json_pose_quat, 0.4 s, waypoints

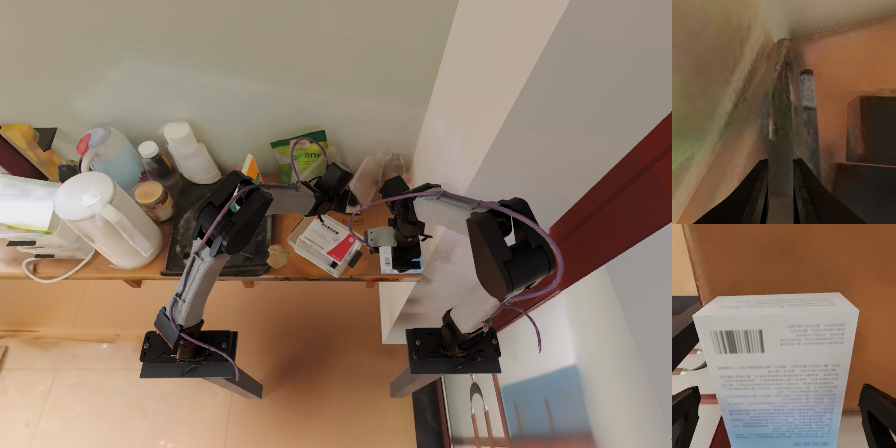R 228 -203 49, -1 -1 -100, 100 -1 -1, 89. L 436 -36 14, 62 -19 -76, -29 -96 0, 12. Camera -184 -23 922, 50 -1 -87, -1 -100 1
{"right": {"position": [0.228, -0.203, 0.049], "rotation": [0.001, -0.710, -0.704, 0.005], "gripper": 0.089}, "left": {"position": [0.436, -0.036, 0.014], "rotation": [0.049, 0.928, -0.138, 0.342], "gripper": 0.012}}

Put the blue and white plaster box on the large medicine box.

{"right": {"position": [0.227, -0.205, 0.024], "rotation": [-0.001, -0.705, -0.709, 0.000], "gripper": 0.081}, "left": {"position": [0.426, -0.025, 0.027], "rotation": [0.040, 0.933, -0.137, 0.331], "gripper": 0.000}}
